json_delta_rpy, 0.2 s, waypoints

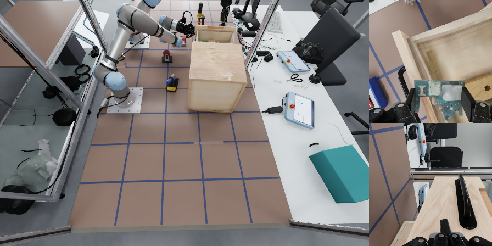R 566 140 220, 92 -34 -17, 16 -6 99, 0. L 749 55 356, 12 -8 -99, -43 -90 2, 59. Camera 424 -1124 996, 2 48 -88, 100 -2 2

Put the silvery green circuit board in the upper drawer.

{"left": {"position": {"x": 0.9, "y": -77.1, "z": -44.6}, "rotation": {"roll": 0.5, "pitch": -1.1, "yaw": -5.0}, "grip": 0.22}}
